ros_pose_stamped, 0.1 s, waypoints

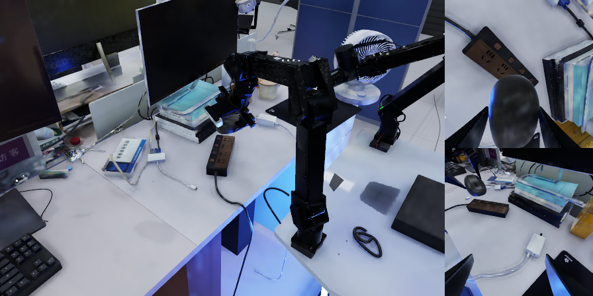R 279 -140 172, 67 63 -41, 68 -73 -1, 88. L 369 154 152, 36 -5 -93, 91 -23 36, 60. Camera -193 900 742, 50 -63 -59, -78 -63 1
right_pose: {position: {x: 0.2790, y: -0.1399, z: 0.1720}, orientation: {x: -0.780, y: -0.306, z: -0.506, w: 0.204}}
right_gripper: {position: 0.0878}
left_pose: {position: {x: 0.3695, y: 0.1535, z: 0.1520}, orientation: {x: 0.773, y: 0.608, z: 0.126, w: 0.132}}
left_gripper: {position: 0.0596}

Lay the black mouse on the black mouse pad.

right_pose: {position: {x: 0.2850, y: -0.1053, z: 0.1833}, orientation: {x: -0.759, y: -0.378, z: -0.474, w: 0.239}}
left_pose: {position: {x: 0.3512, y: 0.0895, z: 0.1607}, orientation: {x: 0.773, y: 0.604, z: 0.133, w: 0.145}}
left_gripper: {position: 0.0191}
